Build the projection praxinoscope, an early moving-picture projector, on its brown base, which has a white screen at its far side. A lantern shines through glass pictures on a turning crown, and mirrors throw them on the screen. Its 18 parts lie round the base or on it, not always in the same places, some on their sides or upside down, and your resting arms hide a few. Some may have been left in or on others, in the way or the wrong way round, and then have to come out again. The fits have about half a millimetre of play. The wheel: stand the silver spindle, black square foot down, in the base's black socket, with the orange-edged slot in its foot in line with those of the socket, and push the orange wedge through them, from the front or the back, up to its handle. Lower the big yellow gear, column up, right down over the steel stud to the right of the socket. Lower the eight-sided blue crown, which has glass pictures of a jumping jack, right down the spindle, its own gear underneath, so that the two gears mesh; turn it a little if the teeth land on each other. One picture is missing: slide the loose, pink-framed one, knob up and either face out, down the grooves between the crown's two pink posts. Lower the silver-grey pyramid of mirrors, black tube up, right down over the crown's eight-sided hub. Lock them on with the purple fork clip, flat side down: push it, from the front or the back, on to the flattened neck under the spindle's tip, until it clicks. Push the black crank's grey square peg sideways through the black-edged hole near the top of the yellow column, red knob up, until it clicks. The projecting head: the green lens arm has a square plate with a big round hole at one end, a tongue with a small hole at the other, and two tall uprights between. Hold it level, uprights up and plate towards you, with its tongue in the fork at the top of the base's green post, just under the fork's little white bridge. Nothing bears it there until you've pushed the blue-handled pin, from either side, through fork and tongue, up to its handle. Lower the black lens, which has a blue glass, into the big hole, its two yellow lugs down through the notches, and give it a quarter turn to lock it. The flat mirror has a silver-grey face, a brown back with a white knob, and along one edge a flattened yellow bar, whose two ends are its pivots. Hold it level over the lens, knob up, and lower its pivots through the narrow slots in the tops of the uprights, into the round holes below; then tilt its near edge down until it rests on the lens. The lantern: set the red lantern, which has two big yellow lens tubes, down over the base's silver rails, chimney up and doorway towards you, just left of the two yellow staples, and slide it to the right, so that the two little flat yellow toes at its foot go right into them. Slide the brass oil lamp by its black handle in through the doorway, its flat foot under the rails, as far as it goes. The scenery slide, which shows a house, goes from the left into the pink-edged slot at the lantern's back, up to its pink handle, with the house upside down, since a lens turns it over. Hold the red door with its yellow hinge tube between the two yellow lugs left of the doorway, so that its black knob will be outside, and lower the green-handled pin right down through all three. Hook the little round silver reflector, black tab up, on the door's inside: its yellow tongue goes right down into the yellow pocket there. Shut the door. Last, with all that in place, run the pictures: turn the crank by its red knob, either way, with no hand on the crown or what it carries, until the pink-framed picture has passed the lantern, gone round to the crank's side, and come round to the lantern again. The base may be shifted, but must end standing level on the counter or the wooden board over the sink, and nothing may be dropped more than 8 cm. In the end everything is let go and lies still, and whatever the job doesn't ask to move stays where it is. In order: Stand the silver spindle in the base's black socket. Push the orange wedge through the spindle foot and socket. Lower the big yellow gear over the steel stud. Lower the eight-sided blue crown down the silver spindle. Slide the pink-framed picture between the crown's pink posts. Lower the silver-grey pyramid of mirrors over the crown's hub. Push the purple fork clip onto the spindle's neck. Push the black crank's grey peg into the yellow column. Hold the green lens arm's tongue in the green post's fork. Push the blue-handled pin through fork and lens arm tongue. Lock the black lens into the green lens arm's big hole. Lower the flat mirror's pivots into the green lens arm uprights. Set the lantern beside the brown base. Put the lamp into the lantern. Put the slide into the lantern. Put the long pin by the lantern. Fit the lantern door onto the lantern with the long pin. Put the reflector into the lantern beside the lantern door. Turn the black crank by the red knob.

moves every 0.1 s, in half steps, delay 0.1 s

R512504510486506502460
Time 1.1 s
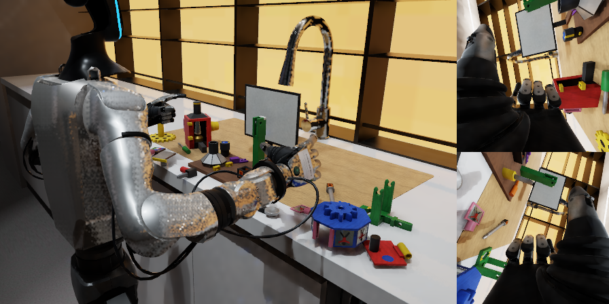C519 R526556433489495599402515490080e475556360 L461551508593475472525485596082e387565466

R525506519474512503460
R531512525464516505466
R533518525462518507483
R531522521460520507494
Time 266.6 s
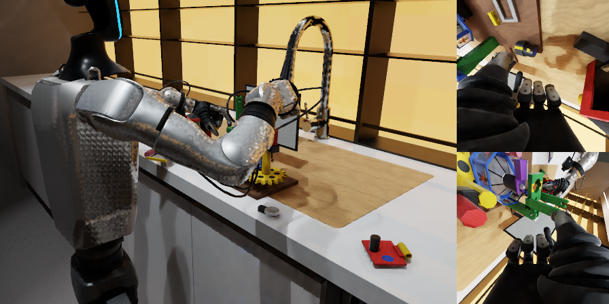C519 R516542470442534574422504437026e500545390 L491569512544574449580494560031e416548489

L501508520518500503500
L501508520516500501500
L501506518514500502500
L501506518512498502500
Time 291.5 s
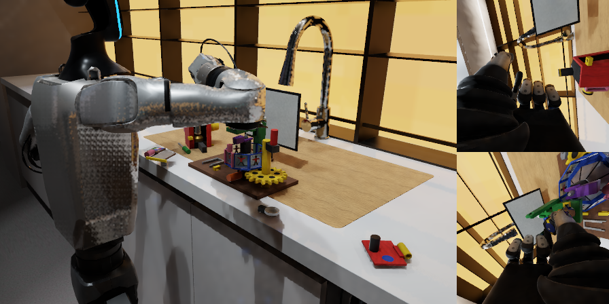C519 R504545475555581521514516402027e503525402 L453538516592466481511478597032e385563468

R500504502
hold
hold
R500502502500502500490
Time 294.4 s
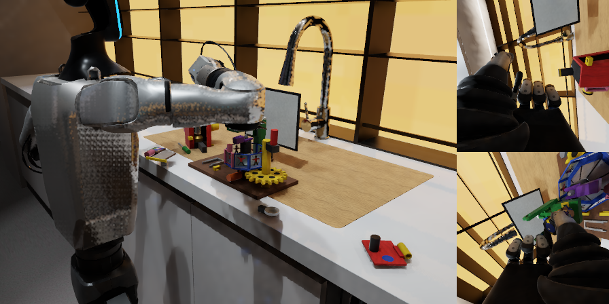C519 R505545476556580521513517402027e503525402 L453538516592466481511478597032e385563468

hold
hold
hold
R498496500
R498490500
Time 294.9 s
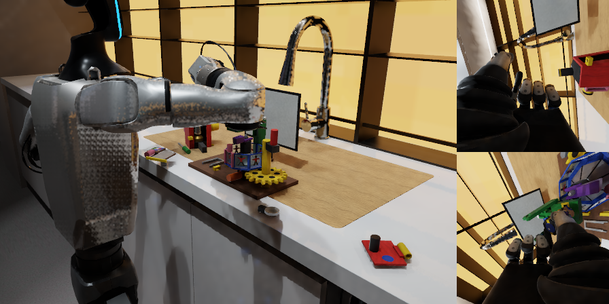C519 R505545476556580521513516402027e503525402 L453538516592466481511478597032e385563468

R500492500
R498494500
R498494500
R498494500
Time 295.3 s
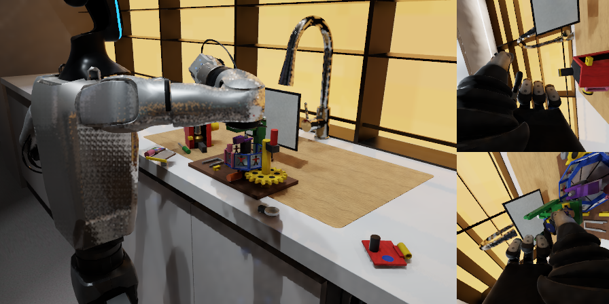C519 R505545476556581520512516402027e503525403 L453538516592466481511478597032e385563468

R498494500
R498494500
R498496500
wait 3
R498504498504494498490
R496508496506490494490
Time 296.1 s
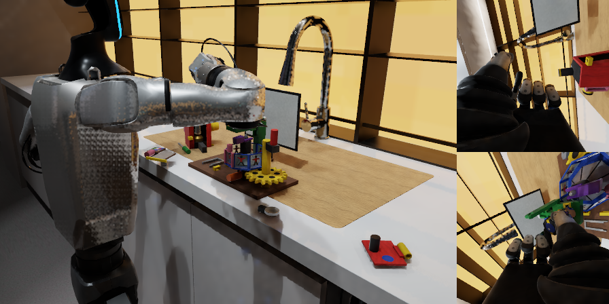C519 R505544476556580521513517402027e503525402 L453538516592466481511478597032e385563468

R496512494508488492490
R496514494506486490490
R498514496504492494490
R498510498
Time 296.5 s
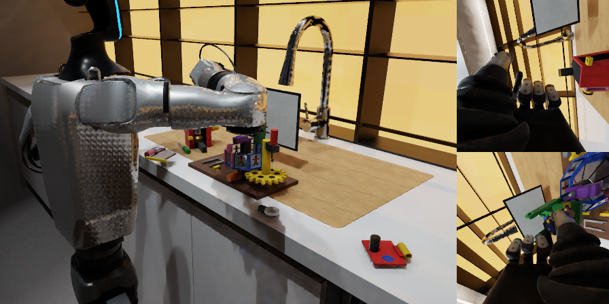C519 R504545475557577528520520404027e503526399 L453538516592466481511478597032e385563468

R498508500
R498508500
R500508500
R500508500
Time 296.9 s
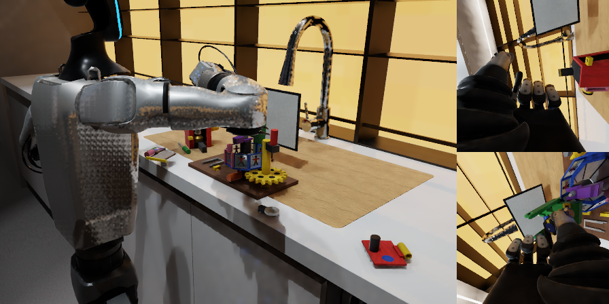C519 R504545475557577529521521404027e503526398 L453538516592466481511478597032e385563468

R500508500
R500504500
hold
hold
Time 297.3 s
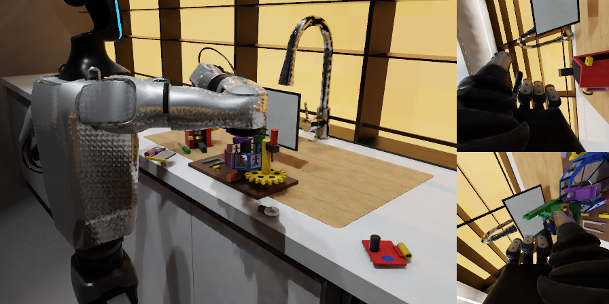C519 R504546475558577529521520404027e503527399 L453538516592466481511478597032e385563468

hold
R498504502498502500490
R496506502498506500490
R500506500498506500490
hold
R502502500
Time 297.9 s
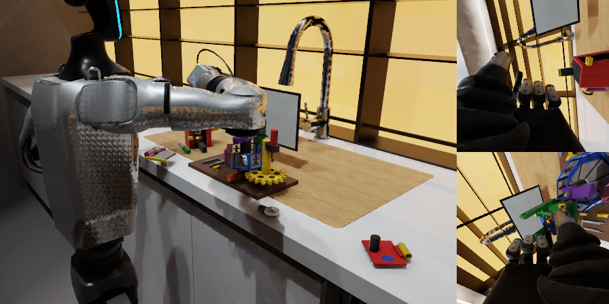C519 R503547475558577527519519404027e503527400 L453538516592466481511478597032e385563468

hold
R502502500
R502504500
R502504500
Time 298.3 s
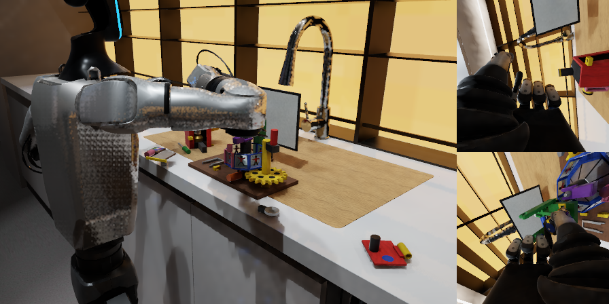C519 R503547475558577527519519404027e503527400 L453538516592466481511478597032e385563468

R502506500
R502508500
R502508500
R500510500
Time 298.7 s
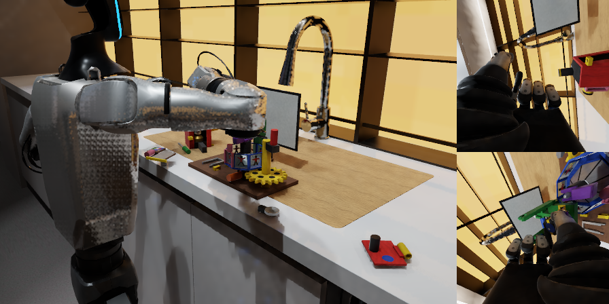C519 R504548475558577527518519404027e503528400 L453538516592466481511478597032e385563468

R500512502498498502490
R500514502
R500500500500500500490
hold
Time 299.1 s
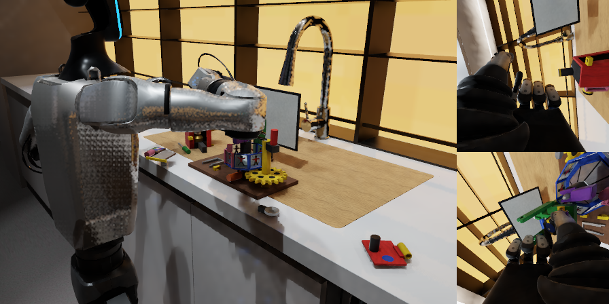C519 R504549475558577526518519404027e503528400 L453538516592466481511478597032e385563468

R500500498
R498498498
R498498498
R500500498498504502490
R500502498498506502490
R500502498498506502490
R500502498
R500504500
